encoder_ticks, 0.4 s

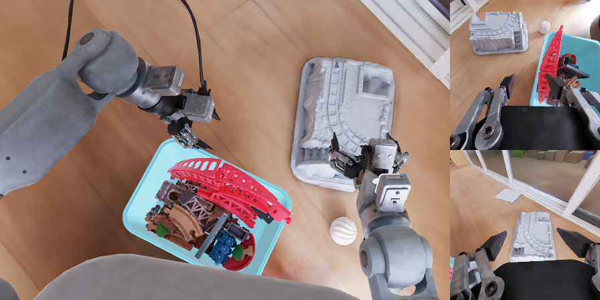R joints -90 68 22 115 20 -27 8, 429 -208 245, 81 11 -57, 14 -99 0, 101. L joints 41 -51 8 -93 9 22 73, 388 75 223, -5 -56 -82, -100 6 2, 62. Camera 107 4 1203, 25 4 -97, 17 -99 0
1022,2825,2301,3354,2279,1745,2142,101,2515,1465,2141,993,2152,2294,2875,62

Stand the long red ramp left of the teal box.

1022,2825,2301,3354,2279,1745,2142,101,2310,1379,2336,1121,2147,2347,3027,61
